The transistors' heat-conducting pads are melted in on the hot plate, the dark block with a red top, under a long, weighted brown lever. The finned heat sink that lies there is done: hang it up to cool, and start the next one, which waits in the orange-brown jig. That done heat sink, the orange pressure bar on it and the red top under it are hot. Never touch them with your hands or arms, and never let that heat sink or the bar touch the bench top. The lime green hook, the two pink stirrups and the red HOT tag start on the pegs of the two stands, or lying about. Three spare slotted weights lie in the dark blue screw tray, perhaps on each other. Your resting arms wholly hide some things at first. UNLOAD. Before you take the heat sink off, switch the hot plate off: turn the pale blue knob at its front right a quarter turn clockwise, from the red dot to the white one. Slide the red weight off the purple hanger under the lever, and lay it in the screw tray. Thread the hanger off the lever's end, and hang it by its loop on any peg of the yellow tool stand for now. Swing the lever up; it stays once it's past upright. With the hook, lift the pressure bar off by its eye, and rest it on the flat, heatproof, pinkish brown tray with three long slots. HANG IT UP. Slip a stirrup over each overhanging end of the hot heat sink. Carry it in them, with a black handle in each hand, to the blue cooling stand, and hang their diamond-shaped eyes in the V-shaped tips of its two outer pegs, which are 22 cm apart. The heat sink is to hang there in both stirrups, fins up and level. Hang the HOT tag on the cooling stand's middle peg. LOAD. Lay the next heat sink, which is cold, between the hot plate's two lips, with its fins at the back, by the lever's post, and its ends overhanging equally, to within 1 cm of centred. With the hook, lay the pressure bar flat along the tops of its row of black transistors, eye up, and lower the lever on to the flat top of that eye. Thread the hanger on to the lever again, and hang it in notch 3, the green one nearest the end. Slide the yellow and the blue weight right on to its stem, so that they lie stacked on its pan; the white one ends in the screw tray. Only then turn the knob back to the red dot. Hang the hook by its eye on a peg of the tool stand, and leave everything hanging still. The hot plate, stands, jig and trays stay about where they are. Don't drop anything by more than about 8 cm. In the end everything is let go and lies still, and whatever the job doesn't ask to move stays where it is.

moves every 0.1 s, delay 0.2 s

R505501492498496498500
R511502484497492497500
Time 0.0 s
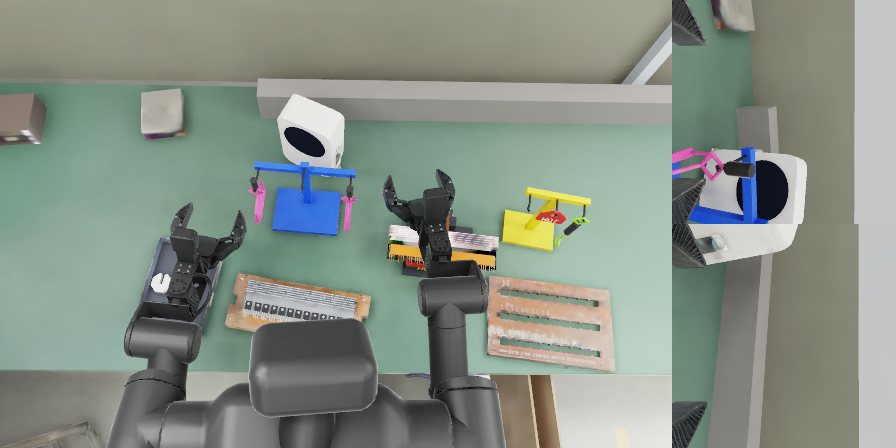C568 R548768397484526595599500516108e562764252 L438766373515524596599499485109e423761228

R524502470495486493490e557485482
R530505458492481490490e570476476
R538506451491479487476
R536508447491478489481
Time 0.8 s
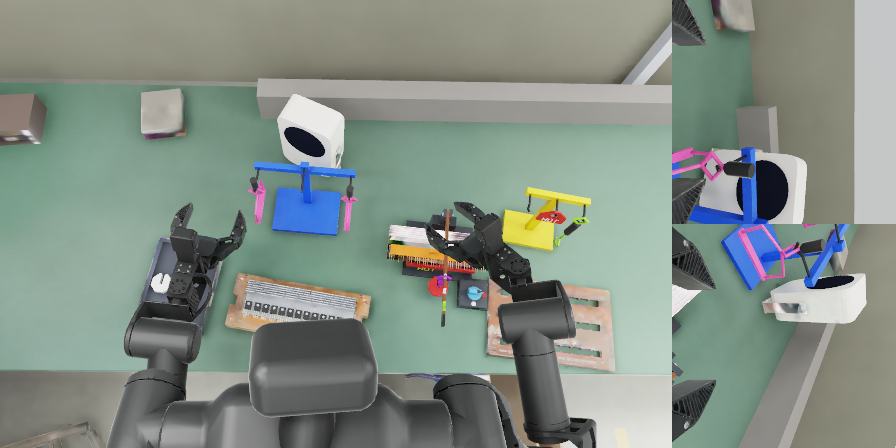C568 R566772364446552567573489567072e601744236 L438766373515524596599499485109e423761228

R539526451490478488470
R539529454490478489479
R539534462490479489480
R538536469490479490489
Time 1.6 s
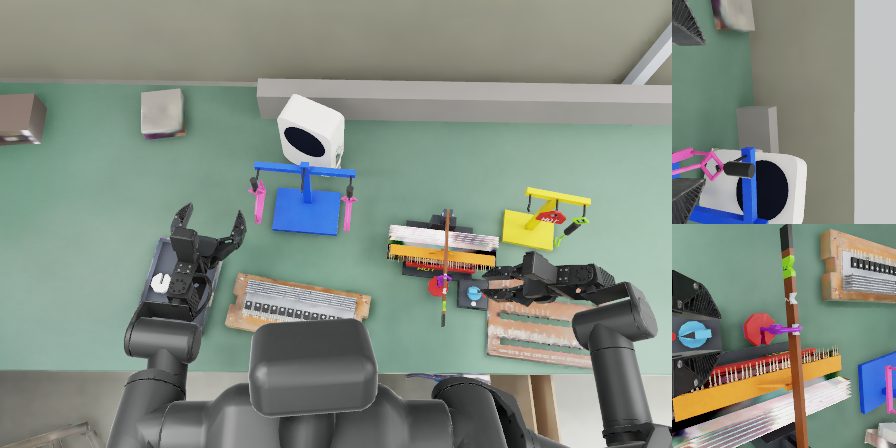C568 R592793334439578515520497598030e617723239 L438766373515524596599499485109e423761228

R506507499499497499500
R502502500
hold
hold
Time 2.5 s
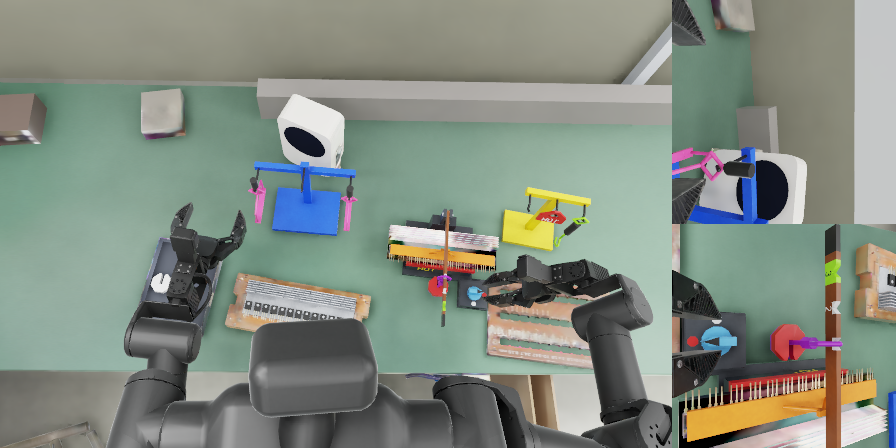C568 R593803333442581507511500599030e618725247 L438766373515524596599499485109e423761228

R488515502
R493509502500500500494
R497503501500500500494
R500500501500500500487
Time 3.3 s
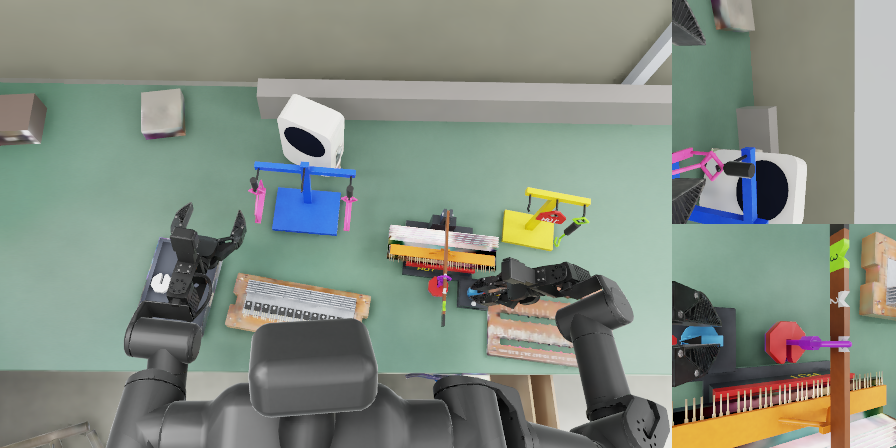C568 R589810334442581506511500599015e615729248 L438766373515524596599499485109e423761228

R500500500500500500494
R500500500500500500495
R500500500500500500495
R500500500500506501504
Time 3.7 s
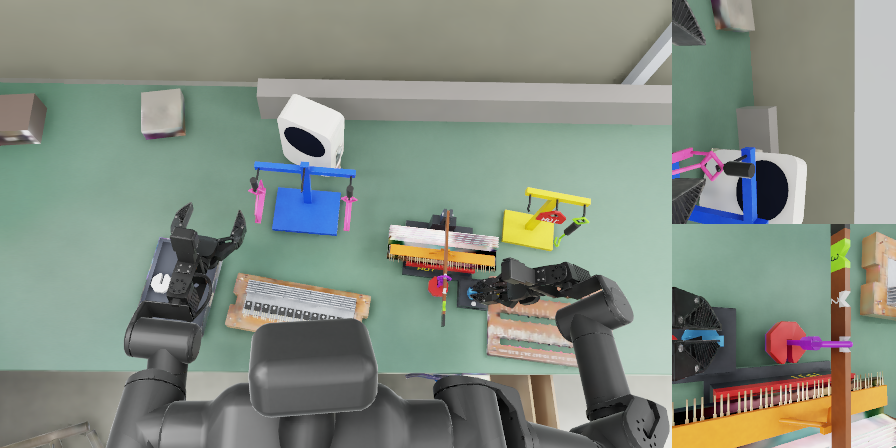C568 R589810334442581506511500599010e615729247 L438766373515524596599499485109e423761228

R500500500500511502500
R500500501501521503500
R500500501501529503500
R500500500502533503500
R500499501504533504500
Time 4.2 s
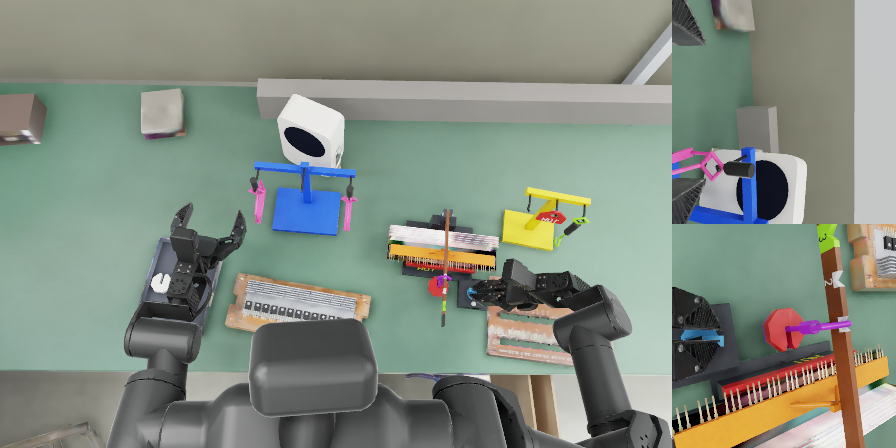C568 R589810334442579519532501595010e614729240 L438766373515524596599499485109e423761228

R501499501504534504500
R501499501504534503500
R501498500504534502500
R501498500504534502500
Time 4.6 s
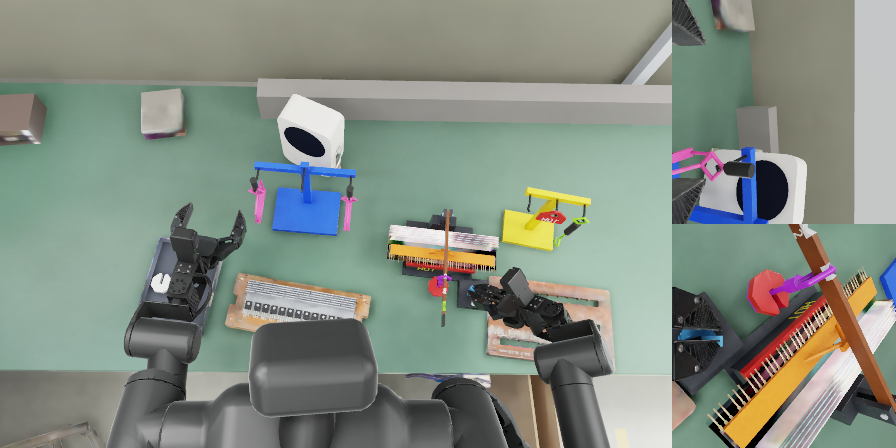C568 R589811335455575548573500568010e604735222 L438766373515524596599499485109e423761228

R501498500505534502500
R501498500505534502500
R501499500504530502500
R500499500504525501500
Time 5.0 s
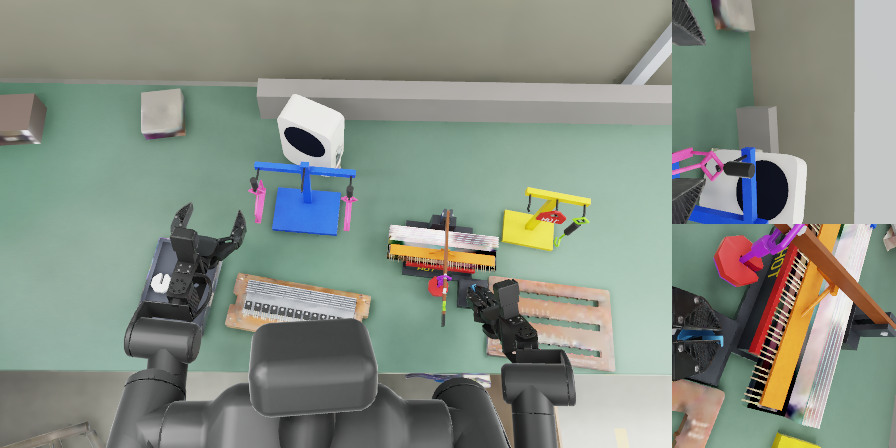C568 R590810335483570569597499525010e585744210 L438766373515524596599499485109e423761228

R500499500503517500500e478506496
R500499500501512500500e495500497
R500499500500505500517
R499499500500501500517
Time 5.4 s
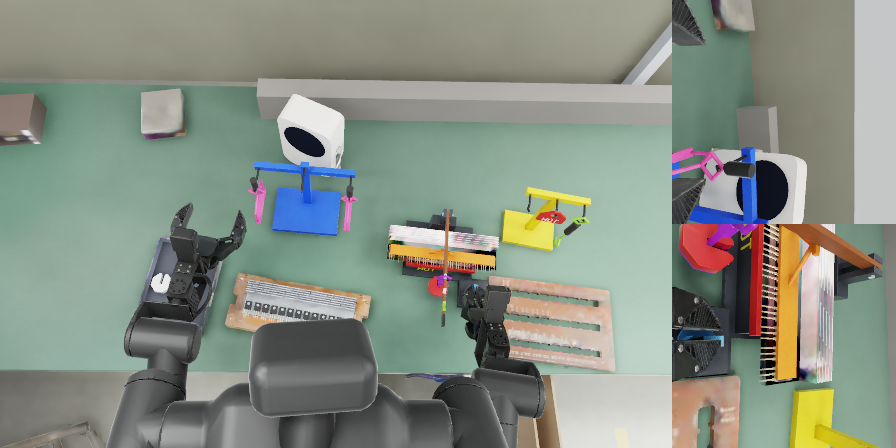C568 R590810335506567574600500492010e568750208 L438766373515524596599499485109e423761228

R500499500500500500513e510495498
R500499500500500500505e510495498
hold
R500502499
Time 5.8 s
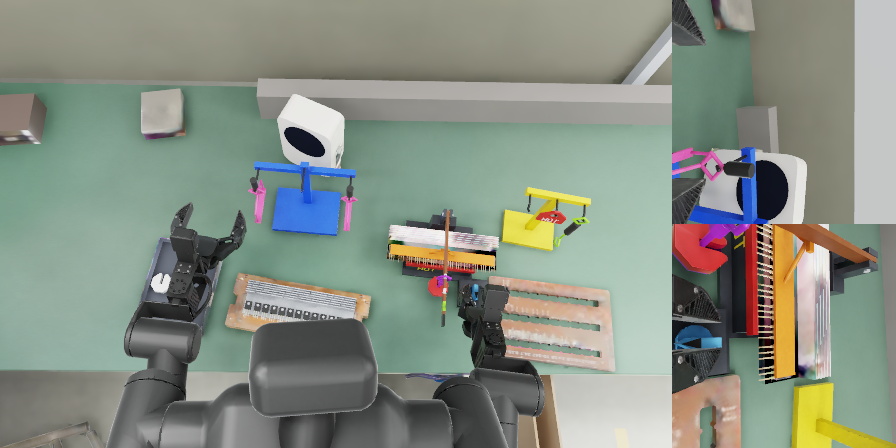C568 R590810336508567574599500489025e570750207 L438766373515524596599499485109e423761228

hold
hold
hold
hold
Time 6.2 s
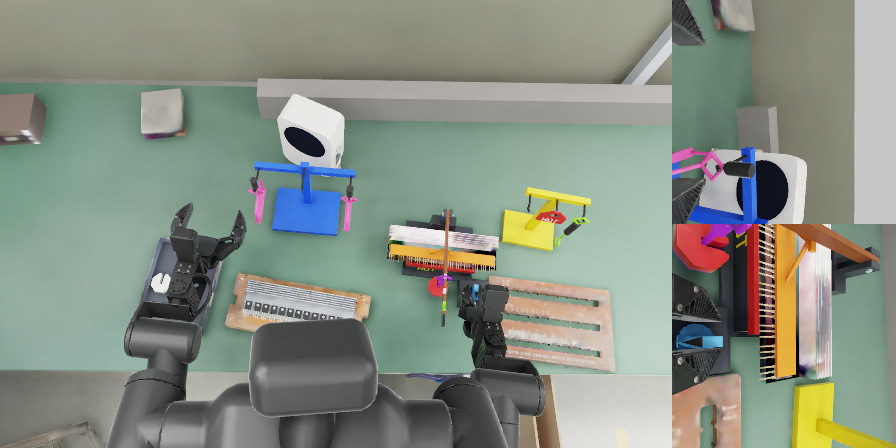C568 R590810335508567574599500489026e571749207 L438766373515524596599499485109e423761228

hold
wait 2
R499493492
R499486485
R499482479e509477476
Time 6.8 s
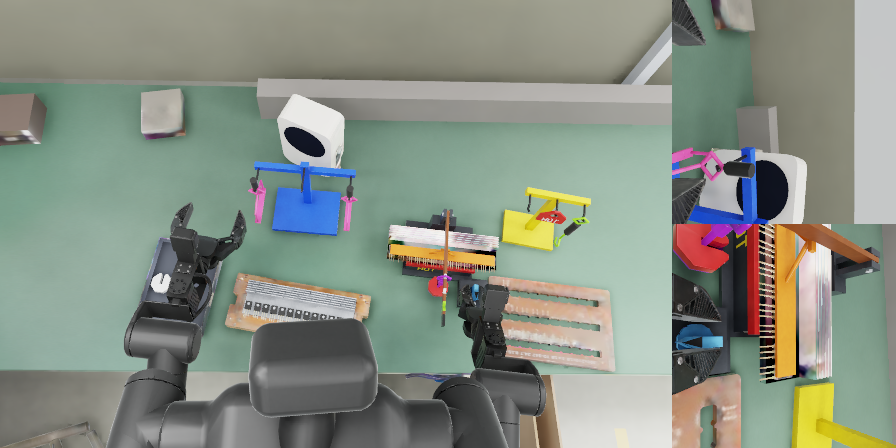C568 R590810335508567574599500489026e571748206 L438766373515524596599499485109e423761228

R498482476501500500500e512471473
R498491477504499498500
R496501479507500498500
R489510477507500500509e498473476
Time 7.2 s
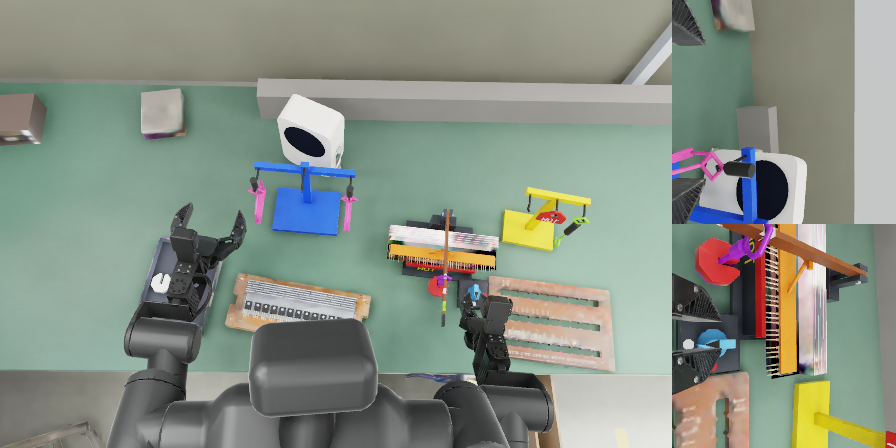C568 R589802327509564577599499490026e573739197 L438766373515524596599499485109e423761228

R488512476508500500509e502474481
R487513477508499499514
R485514478508500500510
R482510486510500500514e498496497
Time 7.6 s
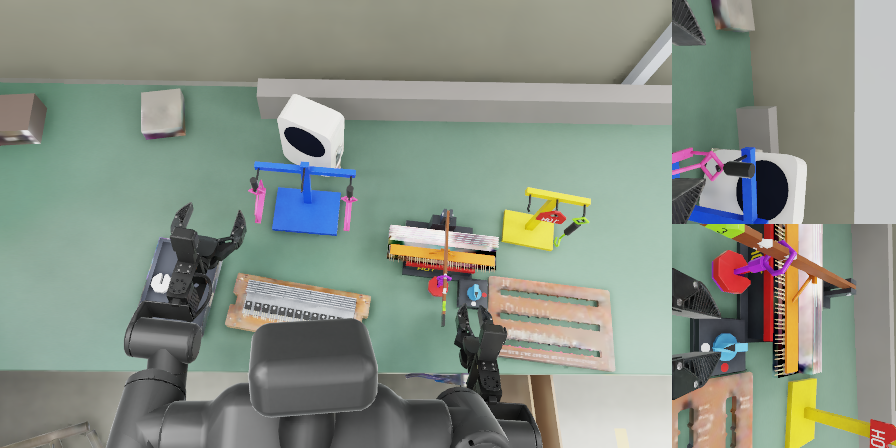C568 R586803321509553584599499490034e572732190 L438766373515524596599499485109e423761228

R481508492510500500510e506502503
R475506503509499500516
R473503513510500500512
R472499525509500500513e503523519
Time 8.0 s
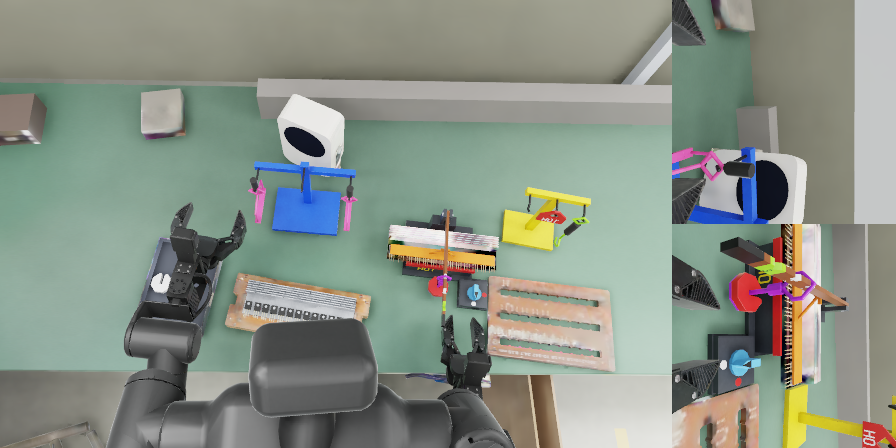C568 R579806316510540591599499490049e570731189 L438766373515524596599499485109e423761228

R473499530507500500508e511523524
R477495528506498500505
R484497520504499500500
R493498510e510506510
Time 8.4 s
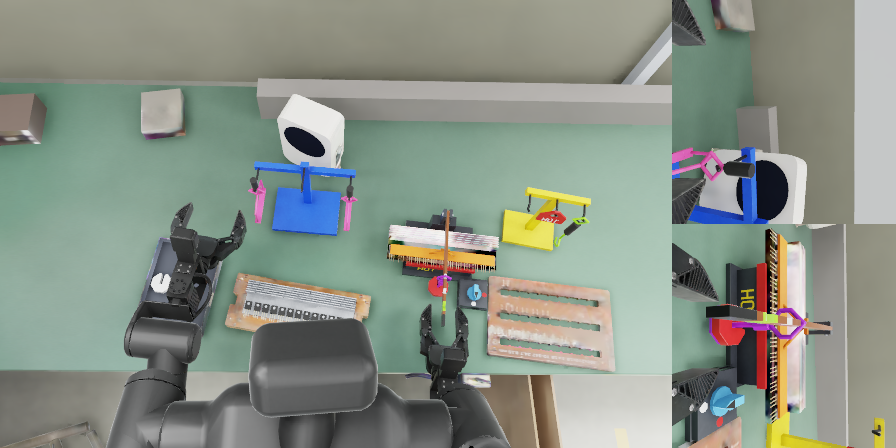C568 R569806325510530595599500489062e570738195 L438766373515524596599499485109e423761228

R497499504e511502506
R498499502
hold
hold
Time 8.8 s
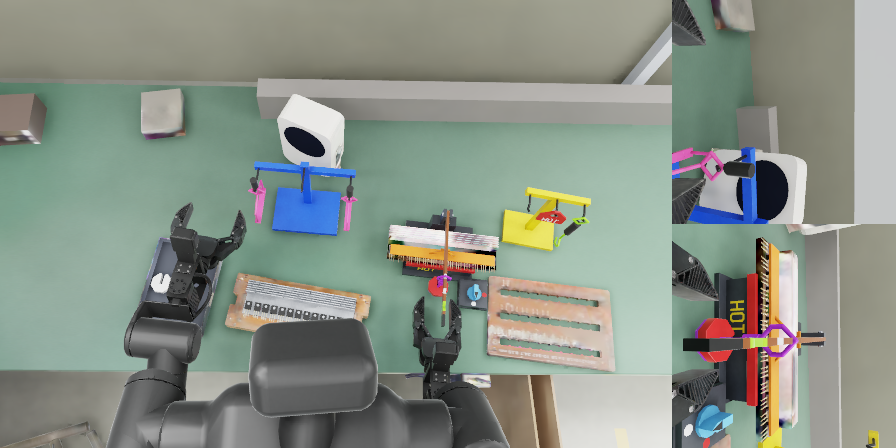C568 R566806328510528596599500490063e572742199 L438766373515524596599499485109e423761228

hold
R501502511
R503504520
R503504523e513512520
R503504522e515510520
R500505520
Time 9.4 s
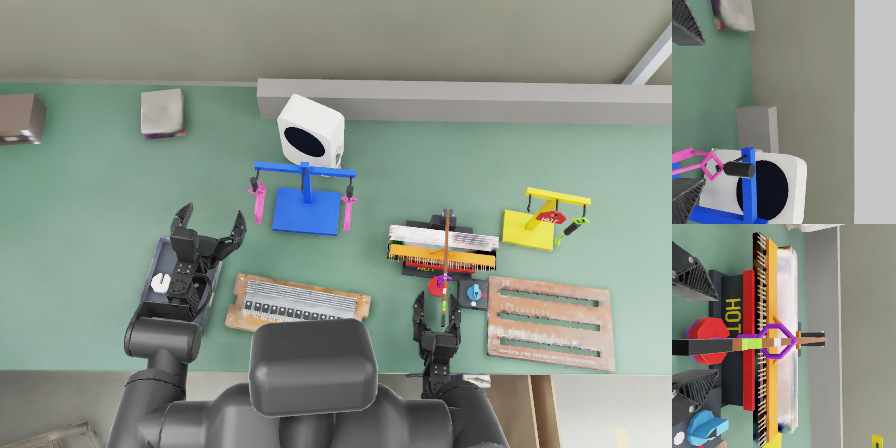C568 R567807333510528596599500489063e573744202 L438766373515524596599499485109e423761228

R500504518
R501502510500500500460
R500501503500500500460e505501504
R500501500500500500460e505499502
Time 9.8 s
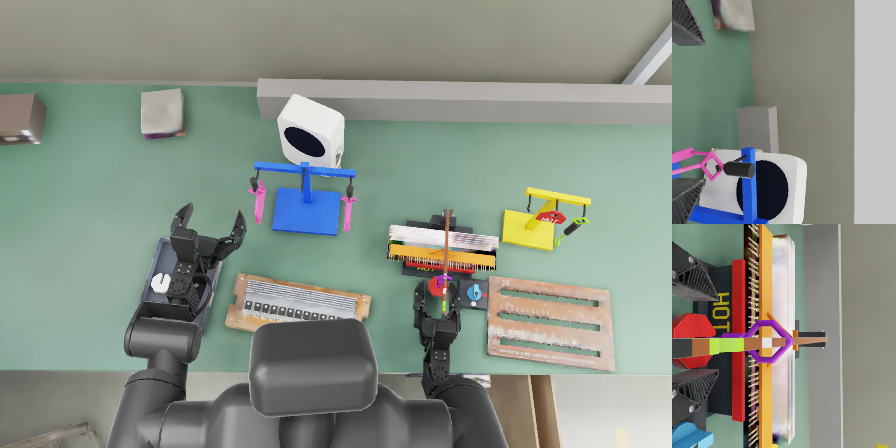C568 R568809340510527596599500490059e576748208 L438766373515524596599499485109e423761228

R500501500500500500460
R500501500499500500460
R500501499499500500460
R500500495
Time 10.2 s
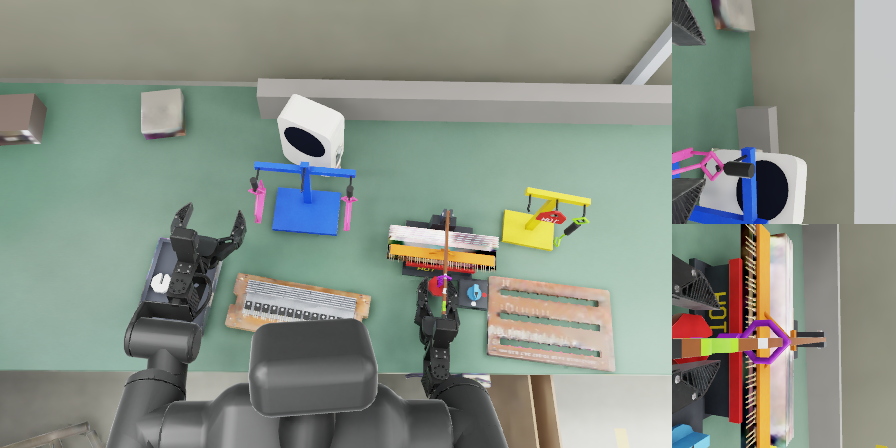C568 R568808341510527596599500490048e577748209 L438766373515524596599499485109e423761228

R500499490
R499499485
R499500482
R498500482
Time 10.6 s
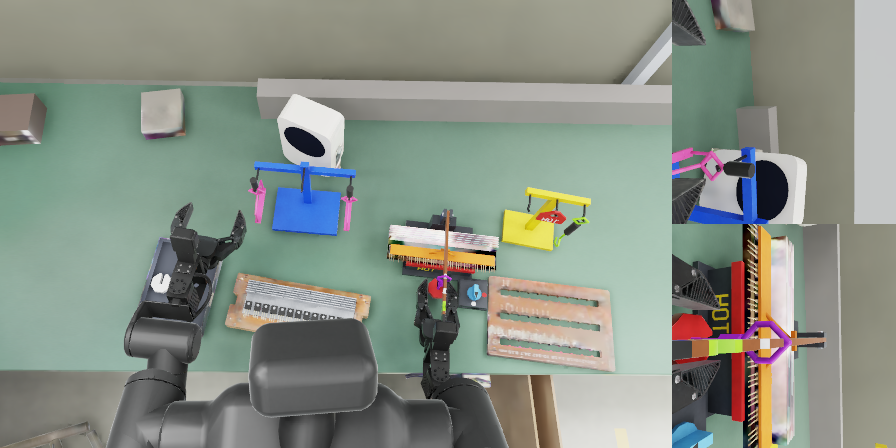C568 R567808339510527596599500490048e577746207 L438766373515524596599499485109e423761228

R498499482e506491492
R498500488e506494496
R498499496
hold
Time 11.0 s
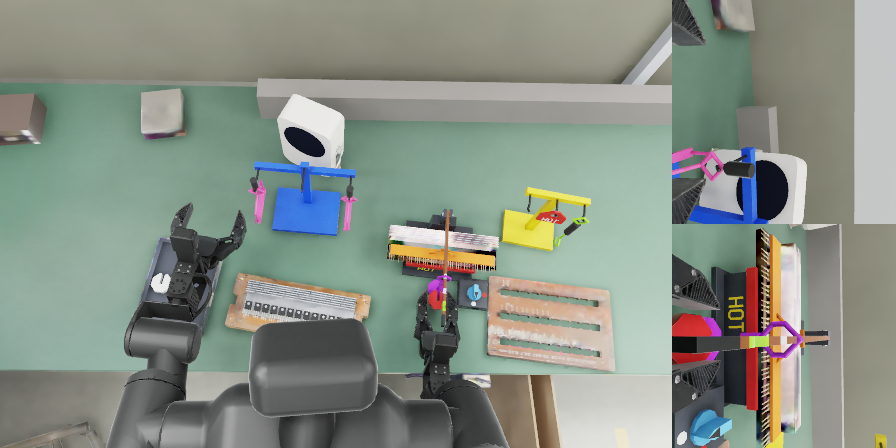C568 R567808332510528596599500489048e578743204 L438766373515524596599499485109e423761228

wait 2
R493499494500497500490
R487499487501495500490
R477499479501489500490
R470501474499485500490
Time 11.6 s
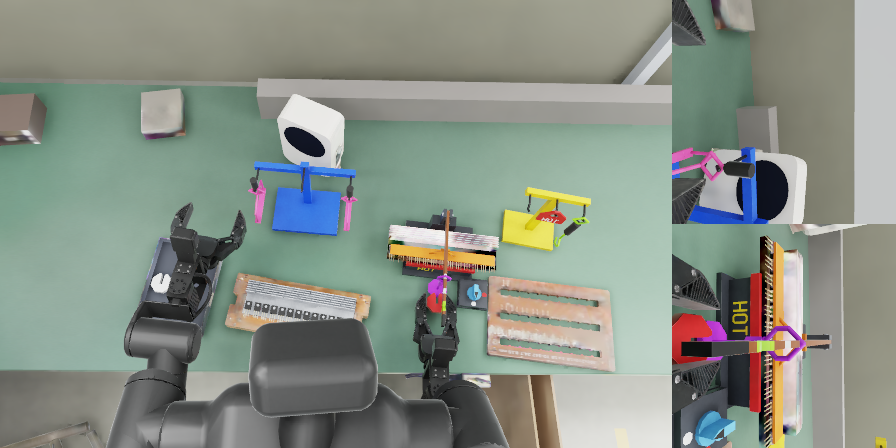C568 R565808330508528596600500492048e580742203 L438766373515524596599499485109e423761228

R464501475499482500490
R459499479500480500490
R461499483500481500490
R464500484500482500490
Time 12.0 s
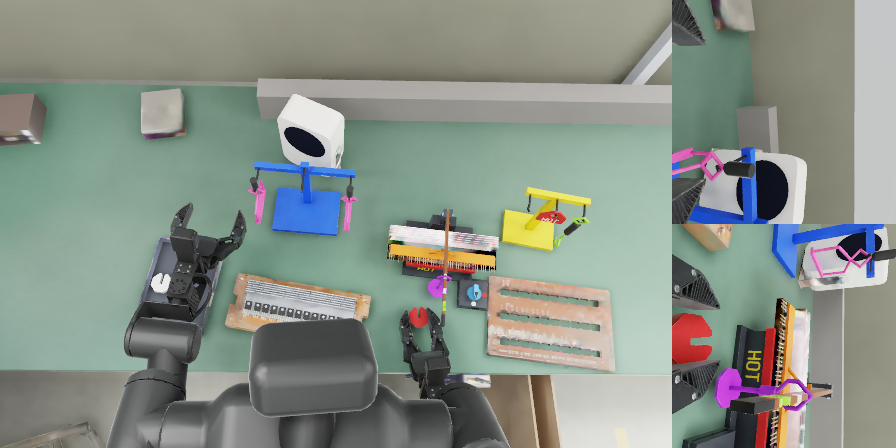C568 R550808320483527595598500518048e585737201 L438766373515524596599499485109e423761228

R473500488500487500490
R482502492500491500490
R490508496500495500490
R496514499
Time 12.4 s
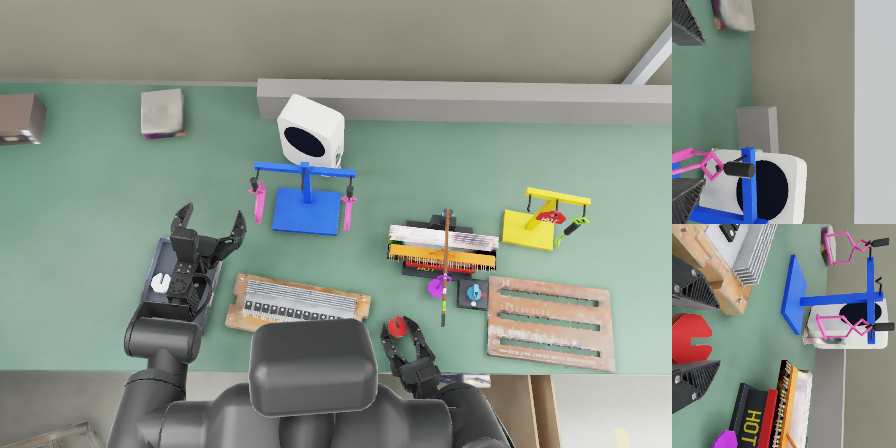C568 R539808315466528590593500536048e589735203 L438766373515524596599499485109e423761228

R498513501
R498509502
R499504502501499500514
R499500501501499500514
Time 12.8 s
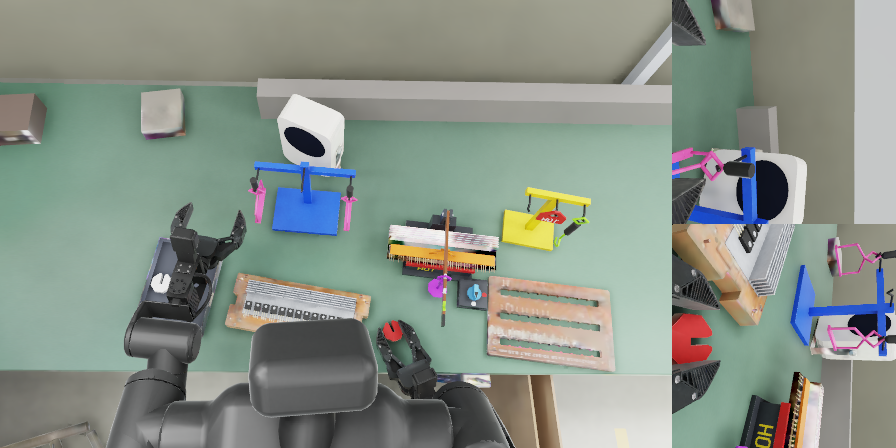C568 R538813314463529589592500538048e588738204 L438766373515524596599499485109e423761228

R499499501501500500513
R499500501500500500506
hold
hold
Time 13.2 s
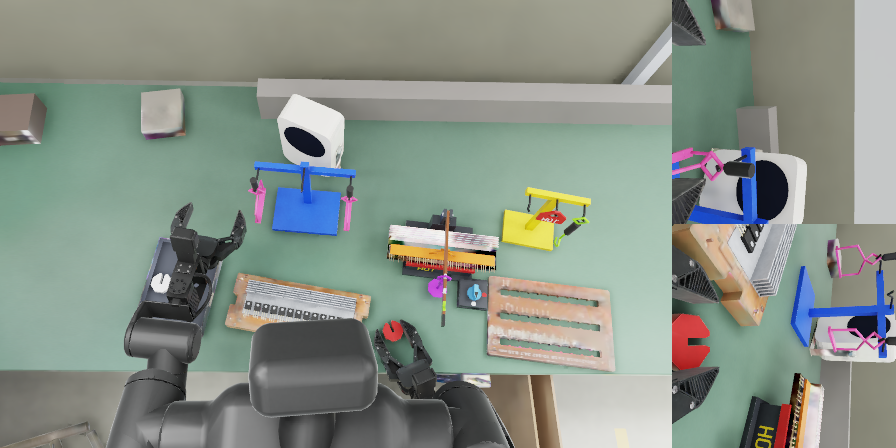C568 R537814314463528589592499539060e588738205 L438766373515524596599499485109e423761228

hold
R503494493 L508503495499504502500
R506489486 L517507490498508504500
R511486478 L532513480496516507500e465487494
R514483476 L544517473495522509500e457484496
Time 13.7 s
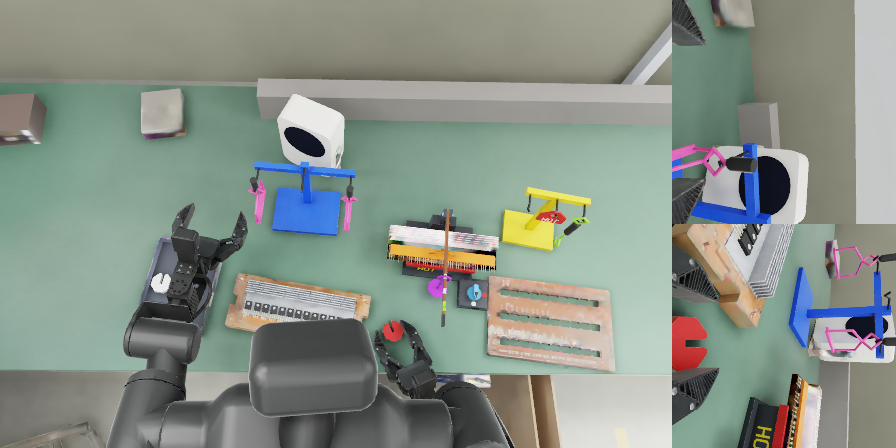C568 R537812312463527589592500539061e588737204 L440766372518525595598501481109e420760228

R517488481501500496500 L551518468494526511490
R520493488502500493500 L554518466493527512490
R533492494504501488500 L554517465494527512484
R545489495506501484500 L555514466494528512488
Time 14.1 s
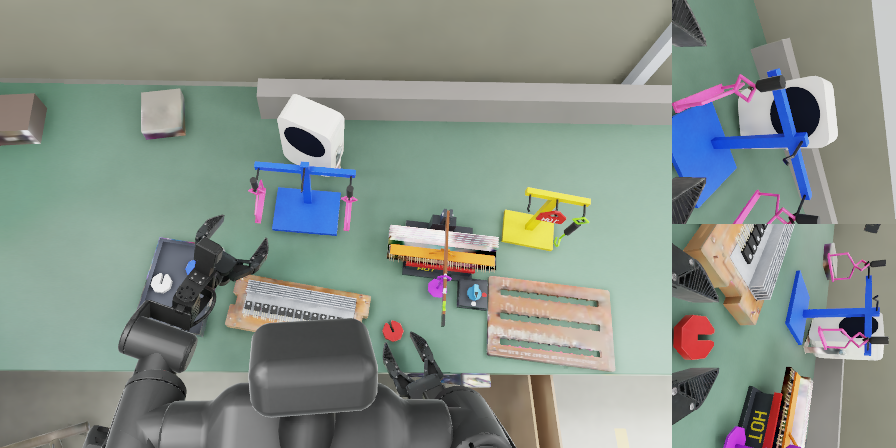C568 R543807305463528589592496539061e592729200 L458773361543536583587510451105e406755229

R555487502508501479500 L555515466494528512486
R559487507509501476500 L554512468495528512490
R560485517509501475505 L554515467494528512486
R558485524509501476505 L554515468495528511490
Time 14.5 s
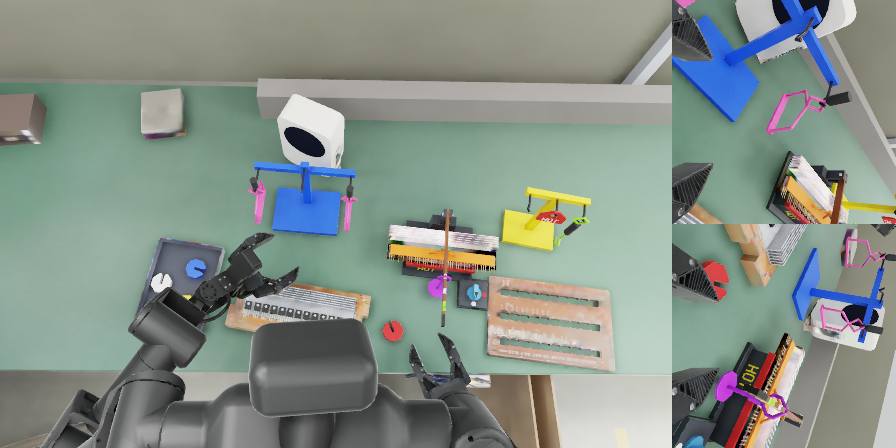C568 R561802305471526592588470536061e597722199 L480781346563553557558517420088e394750242

R555482533509500476506 L553518469495527511487
R553482536509501476500 L551520469495526511491
R549479542510501477505e506508512 L552522470495525511489
R547481544509501478500e506512515 L551524471496525511493
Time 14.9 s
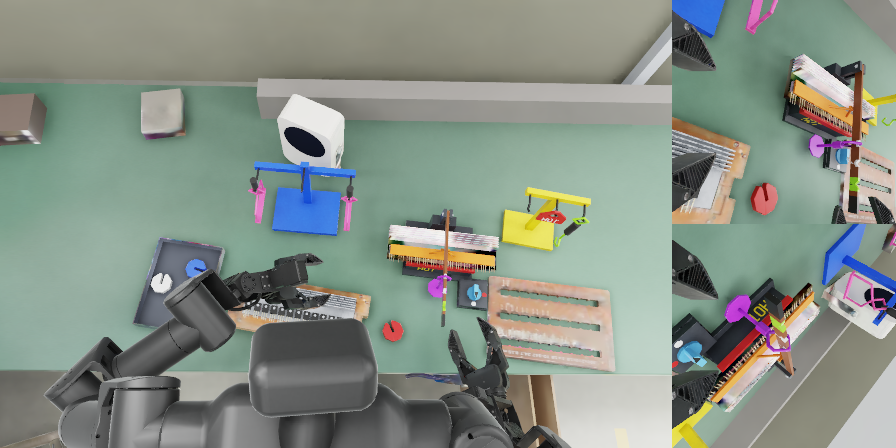C568 R583796315480523595572437530066e601720201 L502788332570567524519515403074e396750264

R546479546509501478505 L550527471496524510495
R544478547509501478500 L547529472496523510500
R542477548510501479500 L540527476496520509500
R542477548510500479500 L533523482497516507500
